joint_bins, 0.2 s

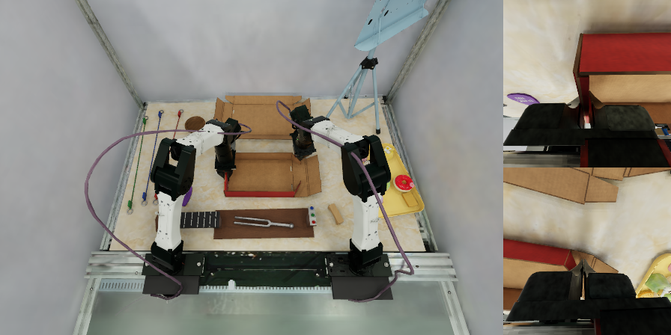R joints 22 119 88 -39 5 11, 414 -150 36, 33 5 -94, 16 -99 1, 0. L joints -24 124 92 -61 1 -23, 329 144 18, -6 -1 -100, -2 -100 1, 8. Camera -162 0 960, 50 4 -87, 1 -100 -4

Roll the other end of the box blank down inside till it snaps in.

133 122 123 127 130 134 0 128 128 128 128 128 128 0
